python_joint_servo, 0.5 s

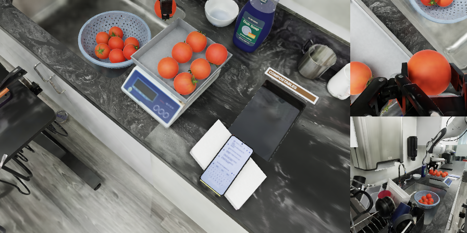R joints -18 32 -18 -101 17 133 -2, 572 -364 164, 8 2 -100, 69 72 7, 58. Camera 135 -717 672, 35 22 -91, 63 -78 6
arm.servo_j([-0.307, 0.552, -0.312, -1.754, 0.302, 2.322, -0.027])
arm.gripper.move(0.058)

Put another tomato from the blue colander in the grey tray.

arm.servo_j([-0.369, 0.693, -0.335, -1.589, 0.353, 2.293, 0.077])
arm.gripper.move(0.018)
